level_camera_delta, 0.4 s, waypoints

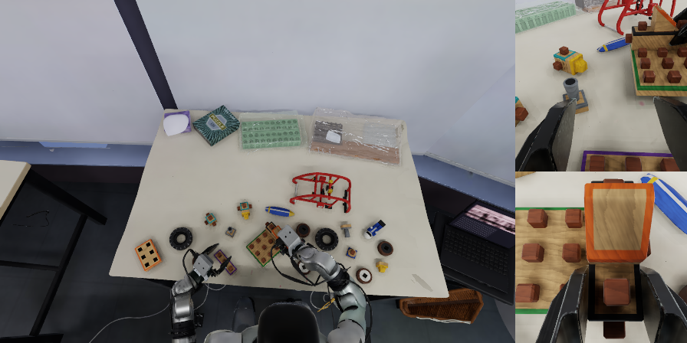R 82 963 246, -46 70 54, 75 -2 66, 31. L -122 938 195, 67 22 71, 72 2 -69, 57. Camera 1021, 0 88 48, 100 0 0

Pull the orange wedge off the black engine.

R505468485511460490486 L527483491550519536499
